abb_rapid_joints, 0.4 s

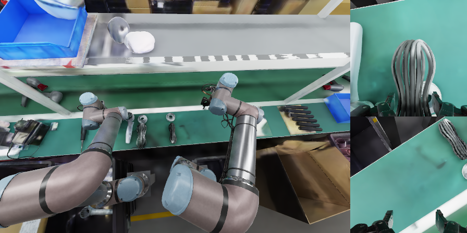R joints 60 -100 112 -102 -90 4, 422 -301 246, 1 0 -100, 55 84 0, 69. L joints 97 -81 118 -126 -90 18, 455 402 94, 0 0 -100, 18 98 0, 61. Camera 72 4 988, 39 -9 -92, -9 -99 6
T_ROB_R: MoveAbsJ [59.9,-99.9,112.0,-102.1,-89.9,3.8], vmax, fine, tool0;
T_ROB_R: g_MoveTo 68.7;
T_ROB_L: MoveAbsJ [97.0,-81.1,118.2,-126.3,-89.6,18.2], vmax, fine, tool0;
T_ROB_L: g_MoveTo 60.8;

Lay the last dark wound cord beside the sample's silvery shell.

T_ROB_R: g_MoveTo 68.8;
T_ROB_L: MoveAbsJ [103.1,-91.9,131.5,-128.8,-89.7,13.7], vmax, fine, tool0;
T_ROB_L: g_MoveTo 21.0;
